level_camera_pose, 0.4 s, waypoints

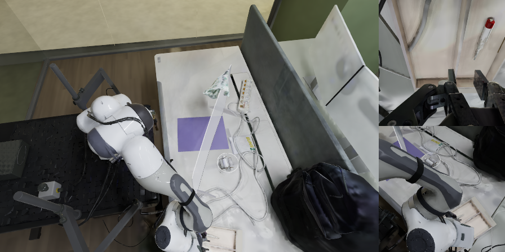R 79 1086 24, 50 87 -5, 16 -3 99, 31. Camera 1185, 0 85 53, 100 0 0
R520771256550587495516497599031

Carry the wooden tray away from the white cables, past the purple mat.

R524773257555583495514497599030
